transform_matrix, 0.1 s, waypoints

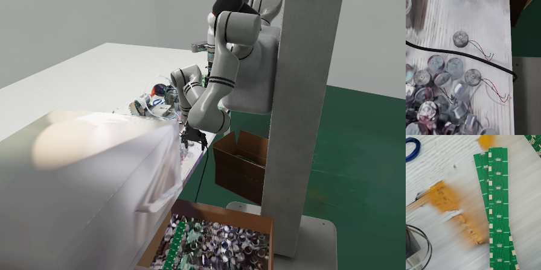R 234 -345 108, 1 0 -100, -52 -85 0, 54. L 159 121 60, 1 -31 -95, -100 -5 0, 59. Camera -219 1145 721, 28 -83 -49, -95 -32 0
right matrix: 0.855 -0.519 0.008 0.234 -0.519 -0.855 0.000 -0.345 0.007 -0.004 -1.000 0.108; gripper: 0.054
left matrix: 0.053 -0.998 0.014 0.159 -0.949 -0.055 -0.310 0.121 0.311 0.003 -0.950 0.060; gripper: 0.059

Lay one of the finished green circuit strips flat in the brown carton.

right matrix: 0.858 -0.514 0.013 0.231 -0.514 -0.858 -0.001 -0.346 0.012 -0.006 -1.000 0.057; gripper: 0.064
left matrix: 0.067 -0.998 0.020 0.159 -0.948 -0.070 -0.311 0.121 0.312 0.002 -0.950 0.060; gripper: 0.058
